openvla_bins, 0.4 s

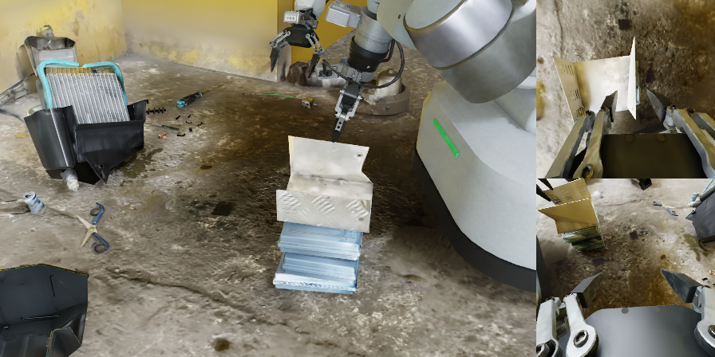R 54 -261 1271, -27 96 -5, -89 -23 38, 100. L 137 -95 1007, -23 75 62, 29 -55 78, 53. Camera 691, 0 -85 -52

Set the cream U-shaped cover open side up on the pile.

128 128 128 128 128 128 254 128 126 126 128 128 129 136
